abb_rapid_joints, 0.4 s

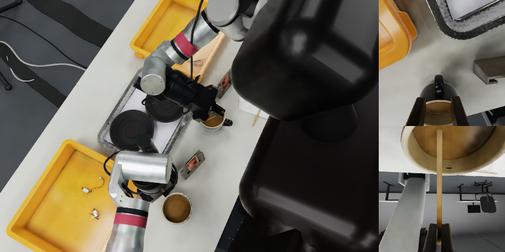R joints -90 -31 95 -59 -126 100 -52, 199 -122 150, -84 -12 -53, 13 -99 1, 4. L joints -61 55 -61 -111 62 88 45, 257 167 96, -12 5 -99, -43 -90 1, 31. Camera 143 203 959, 14 -28 -95, -89 -45 0
T_ROB_R: MoveAbsJ [-89.8,-31.4,95.5,-59.3,-125.7,100.1,-52.2], vmax, fine, tool0;
T_ROB_R: g_MoveTo 4.3;
T_ROB_L: MoveAbsJ [-60.9,54.6,-61.2,-111.3,61.7,87.6,45.4], vmax, fine, tool0;
T_ROB_L: g_MoveTo 31.0;

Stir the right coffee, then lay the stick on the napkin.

T_ROB_R: MoveAbsJ [-91.1,-37.4,100.1,-64.8,-127.5,97.5,-55.0], vmax, fine, tool0;
T_ROB_R: g_MoveTo 0.0;
T_ROB_L: g_MoveTo 31.4;
